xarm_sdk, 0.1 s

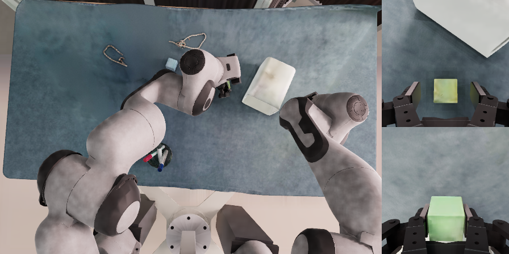R 556 -327 72, 10 17 -98, -84 54 1, 33. L 624 -73 81, 10 -36 -93, -96 -27 0, 58. Camera 365 20 1170, 8 1 -100, 12 -99 0
right.set_servo_cartesian([555.8, -326.6, 72.0, 179.6, 11.7, -123.0])
right.set_gripper_position(330)
left.set_servo_cartesian([624.0, -73.3, 81.2, 179.8, -22.0, -74.0])
left.set_gripper_position(578)

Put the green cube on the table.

right.set_servo_cartesian([557.7, -325.4, 42.0, 179.8, 11.8, -121.7])
right.set_gripper_position(3)
left.set_servo_cartesian([624.0, -73.2, 81.0, 179.9, -22.1, -74.1])
left.set_gripper_position(582)
